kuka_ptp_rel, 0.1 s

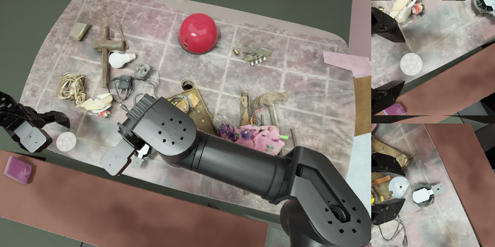R joints -85 -38 94 -119 6 19 86, 362 -34 98, 0 1 -100, 42 91 1, 51. L joints 41 102 26 -138 1 26 -70, 301 287 73, 0 0 -100, -86 50 0, 87. Camera 270 -168 761, 25 8 -97, 25 -97 -1

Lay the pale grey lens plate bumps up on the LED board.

R: PTP_REL {A1 -0.05, A2 0.78, A3 -0.04, A4 0.70, A5 -0.16, A6 0.05, A7 0.01}
R: GRIP(38.4)
